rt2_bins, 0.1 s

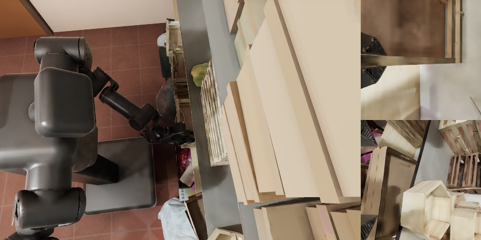R 271 -433 56, 75 32 -57, 38 -92 -1, 103. L 426 59 -198, 77 -1 -64, -3 -100 -2, 16. Camera 323 -239 950, 3 33 -94, 99 -10 0

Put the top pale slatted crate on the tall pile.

0 128 128 128 128 128 128 0 124 128 127 128 128 128 255
